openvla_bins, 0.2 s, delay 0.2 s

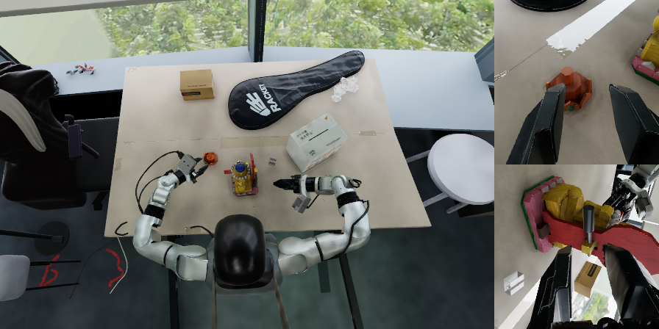R 108 70 932, -86 4 51, -50 -26 -83, 25. L -166 -5 1027, 64 -44 62, 69 69 -22, 34. Camera 1039, 0 -33 -94

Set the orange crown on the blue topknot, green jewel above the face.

128 128 128 128 128 128 82 126 128 131 128 127 123 106
